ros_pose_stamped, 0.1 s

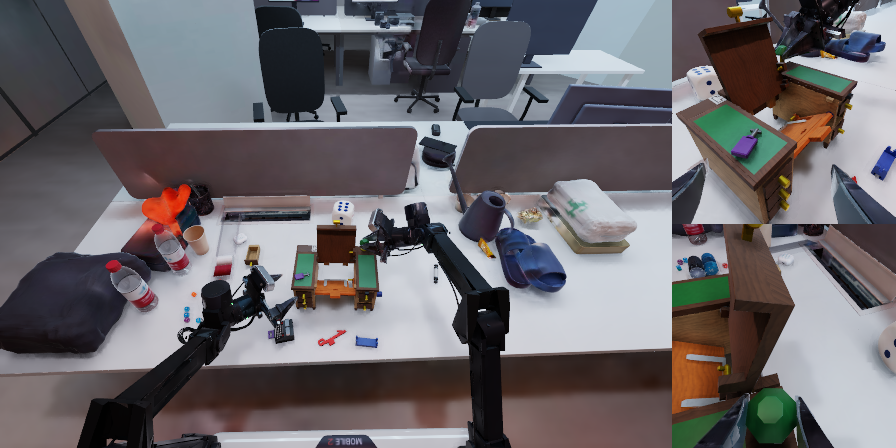R 528 -81 171, 26 83 -49, 95 -30 0, 30. L 360 151 184, 60 -77 -22, -79 -61 -2, 83. Camera -57 29 865, 69 -2 -72, -2 -100 1
right_pose: {position: {x: 0.5277, y: -0.0807, z: 0.1715}, orientation: {x: -0.697, y: -0.511, z: -0.407, w: 0.296}}
right_gripper: {position: 0.0295}
left_pose: {position: {x: 0.3604, y: 0.1509, z: 0.1836}, orientation: {x: 0.696, y: -0.351, z: 0.565, w: 0.271}}
left_gripper: {position: 0.0829}

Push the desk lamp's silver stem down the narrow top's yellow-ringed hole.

right_pose: {position: {x: 0.5276, y: -0.0807, z: 0.1735}, orientation: {x: -0.693, y: -0.510, z: -0.411, w: 0.300}}
right_gripper: {position: 0.0430}
left_pose: {position: {x: 0.3725, y: 0.1690, z: 0.1833}, orientation: {x: 0.728, y: -0.317, z: 0.563, w: 0.228}}
left_gripper: {position: 0.0640}
